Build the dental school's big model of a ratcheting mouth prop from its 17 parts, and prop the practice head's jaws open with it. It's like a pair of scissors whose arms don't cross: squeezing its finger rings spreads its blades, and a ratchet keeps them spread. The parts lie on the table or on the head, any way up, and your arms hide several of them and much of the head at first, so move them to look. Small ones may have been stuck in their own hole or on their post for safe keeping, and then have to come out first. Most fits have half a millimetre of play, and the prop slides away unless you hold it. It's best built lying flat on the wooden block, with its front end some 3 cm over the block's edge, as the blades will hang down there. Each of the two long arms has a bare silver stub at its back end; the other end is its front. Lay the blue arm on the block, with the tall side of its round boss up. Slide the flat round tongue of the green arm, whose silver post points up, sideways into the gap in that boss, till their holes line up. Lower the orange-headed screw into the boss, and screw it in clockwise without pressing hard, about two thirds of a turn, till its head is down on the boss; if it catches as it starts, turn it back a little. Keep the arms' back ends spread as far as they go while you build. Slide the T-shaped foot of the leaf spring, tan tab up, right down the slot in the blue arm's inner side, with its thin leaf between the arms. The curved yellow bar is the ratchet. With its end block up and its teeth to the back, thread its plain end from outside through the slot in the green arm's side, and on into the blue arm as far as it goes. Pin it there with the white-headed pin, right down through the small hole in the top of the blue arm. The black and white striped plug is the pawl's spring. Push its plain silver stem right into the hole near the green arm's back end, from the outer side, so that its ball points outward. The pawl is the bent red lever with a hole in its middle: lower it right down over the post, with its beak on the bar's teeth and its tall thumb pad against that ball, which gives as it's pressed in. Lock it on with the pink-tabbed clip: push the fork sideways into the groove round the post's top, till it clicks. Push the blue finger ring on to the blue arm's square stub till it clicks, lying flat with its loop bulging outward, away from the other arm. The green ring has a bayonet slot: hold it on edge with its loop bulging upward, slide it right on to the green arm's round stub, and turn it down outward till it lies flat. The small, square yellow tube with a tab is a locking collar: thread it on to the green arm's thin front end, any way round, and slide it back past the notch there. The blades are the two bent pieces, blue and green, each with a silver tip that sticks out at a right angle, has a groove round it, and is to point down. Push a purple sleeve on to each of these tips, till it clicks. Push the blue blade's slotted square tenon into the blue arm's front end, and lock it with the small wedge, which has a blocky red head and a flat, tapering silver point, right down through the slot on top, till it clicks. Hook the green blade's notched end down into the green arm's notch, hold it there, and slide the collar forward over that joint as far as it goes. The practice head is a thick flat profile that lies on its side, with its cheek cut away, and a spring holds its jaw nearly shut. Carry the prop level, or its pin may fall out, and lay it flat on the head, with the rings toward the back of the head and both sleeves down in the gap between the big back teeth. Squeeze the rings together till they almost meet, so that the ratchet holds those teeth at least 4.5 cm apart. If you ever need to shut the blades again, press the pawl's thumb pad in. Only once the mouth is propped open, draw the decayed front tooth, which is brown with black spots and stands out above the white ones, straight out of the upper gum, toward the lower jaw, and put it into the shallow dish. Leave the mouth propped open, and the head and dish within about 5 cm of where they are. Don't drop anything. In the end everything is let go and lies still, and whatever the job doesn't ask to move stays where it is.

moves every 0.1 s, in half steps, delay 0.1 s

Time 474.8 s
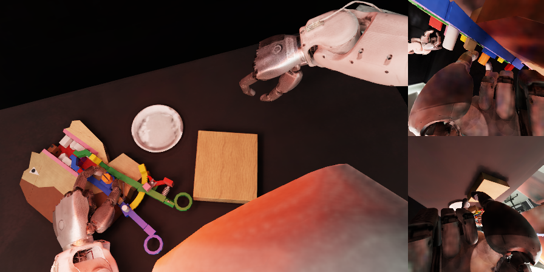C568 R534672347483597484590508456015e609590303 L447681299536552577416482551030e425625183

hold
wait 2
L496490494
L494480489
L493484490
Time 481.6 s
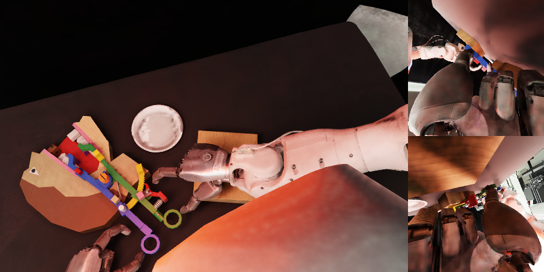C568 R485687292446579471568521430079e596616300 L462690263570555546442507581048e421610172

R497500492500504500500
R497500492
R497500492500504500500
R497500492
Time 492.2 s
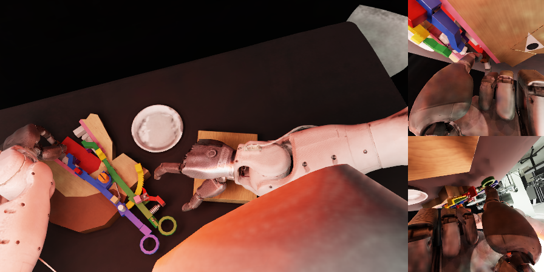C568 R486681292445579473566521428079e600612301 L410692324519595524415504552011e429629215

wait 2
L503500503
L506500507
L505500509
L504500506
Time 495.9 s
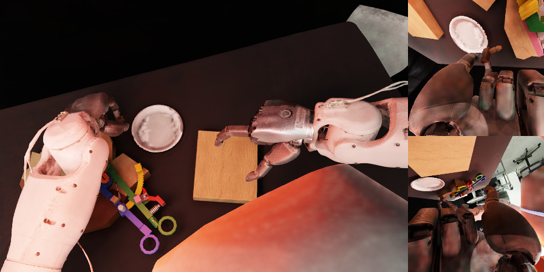C568 R519658304445579473566521428079e632593289 L457681336528595513443505582011e435631224

L586530515501522498492
L569524512501518498492
L541528507500510500492
L523532504500506500492
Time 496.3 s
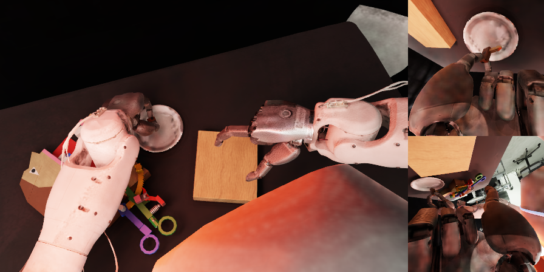C568 R519658304445579473566521428079e632593289 L472689338530595510454505589011e441633230

L508520501
L504504502
hold
hold
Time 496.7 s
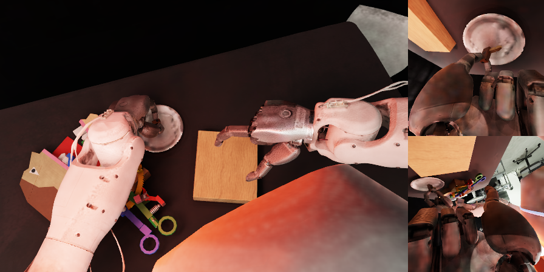C568 R519658304445579473566521428079e632593289 L472690338530595509455505589011e442634230

L503508499
L501516498
L501514498
L502508501
L503504499500502500518
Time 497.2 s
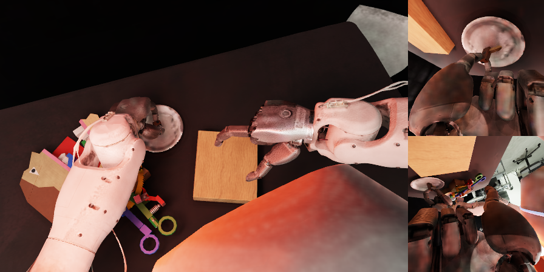C568 R519658304445579473566521428079e632593289 L472693338530595509455505589011e442634230

L501502498500502500518
L500502500500500500513
hold
hold
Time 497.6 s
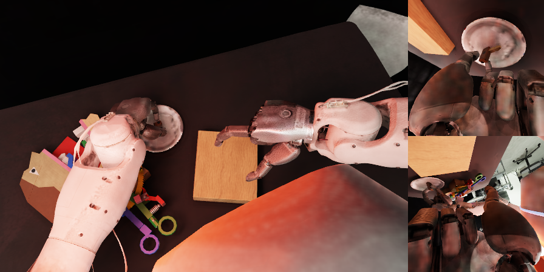C568 R519658304445579473566521428079e632593289 L473693338530595509456505590024e442634230

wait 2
L496486498
L495470498
L491454496500500500525
L492446494500500500525
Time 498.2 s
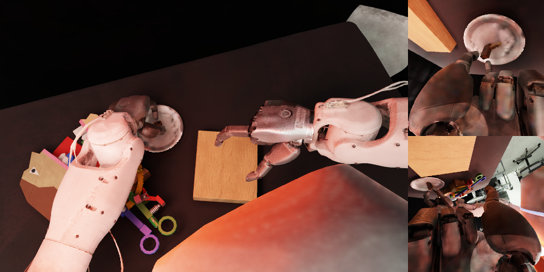C568 R519658304445579473566521428079e632593289 L472687338530595509456505590036e440633229

L489434486500500500513
L489426480
L488428479
L489432480
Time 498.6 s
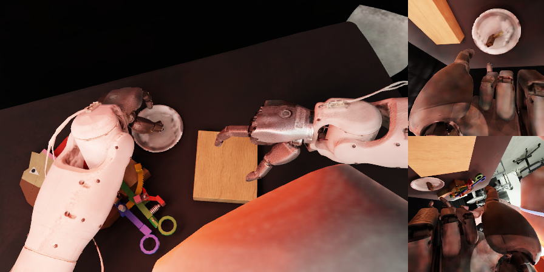C568 R519658304445579473566521428079e632593289 L470672334530595509456505590048e435630226

L490444482
L493456486
L495478491
L496494498
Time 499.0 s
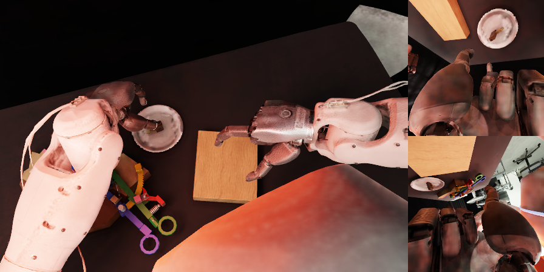C568 R519658304445579473566521428079e632593289 L469663331530595510456505590048e433628224

hold
hold
hold
hold
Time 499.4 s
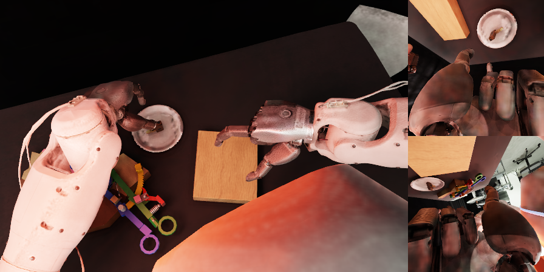C568 R519658304445579473566521428079e632593289 L469663331530595509456505590048e432628224

hold
hold
hold
hold
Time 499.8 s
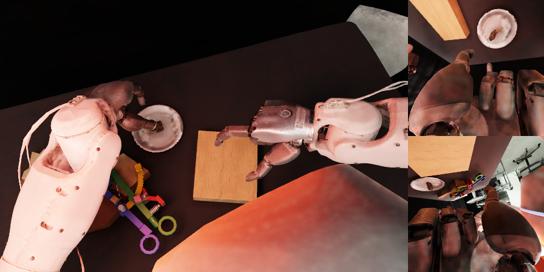C568 R519658304445579473566521428079e632593289 L469663331530595509456505590048e432628224

hold
hold
hold
hold
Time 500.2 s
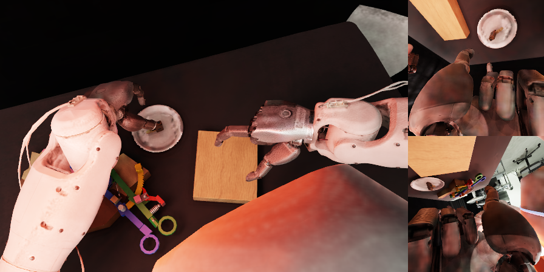C568 R519658304445579473566521428079e632593289 L469663331530595509456505590048e432628224

done
